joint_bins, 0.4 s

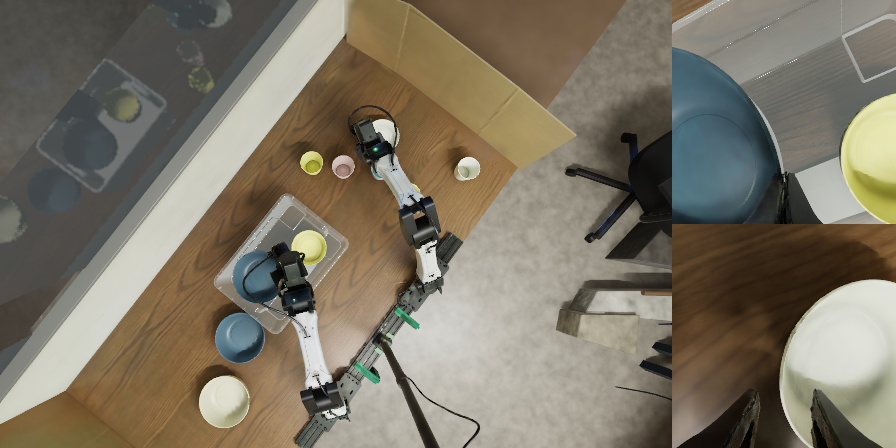R joints -27 128 101 -42 9 -11, 444 -516 70, 23 -30 -93, -36 -91 20, 28. L joints -39 116 101 -47 -17 -7, 424 -16 170, 54 -4 -84, -39 -90 -21, 3. Camera 307 -146 1443, 5 -6 -100, -79 -61 0

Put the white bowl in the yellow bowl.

128 130 125 133 128 128 78 128 134 107 153 129 127 0
